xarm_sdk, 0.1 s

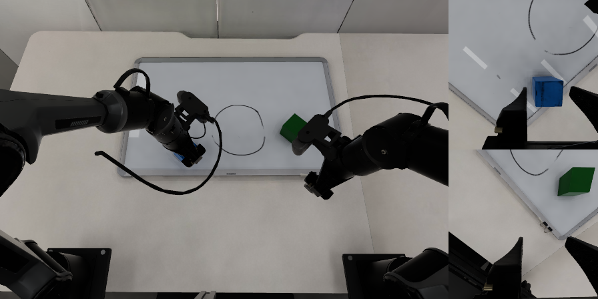R 195 -194 110, 8 9 -99, 72 -69 -1, 79. L 278 105 52, 14 -13 -98, -70 -72 0, 80. Camera 16 7 645, 40 1 -92, 1 -100 0
right.set_servo_cartesian([195.2, -193.6, 109.6, -179.7, -7.2, 46.3])
right.set_gripper_position(673)
left.set_servo_cartesian([277.6, 105.1, 52.4, 180.0, -11.1, -44.1])
left.set_gripper_position(677)

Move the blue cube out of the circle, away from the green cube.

right.set_servo_cartesian([195.2, -193.5, 109.5, -179.7, -7.2, 46.3])
right.set_gripper_position(683)
left.set_servo_cartesian([268.5, 113.5, 98.3, 179.9, -9.8, -44.0])
